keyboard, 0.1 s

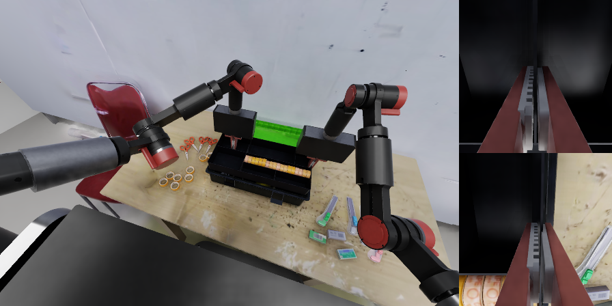R 279 537 375, 3 100 8, 95 0 -31, 2. L 9 548 475, -2 100 -6, 95 0 -31, 2. Base. Head 18 52. Camera 660, -1 78 62, 100 1 0

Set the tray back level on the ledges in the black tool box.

R> f1 w3 x2 L> f1 w3 x2
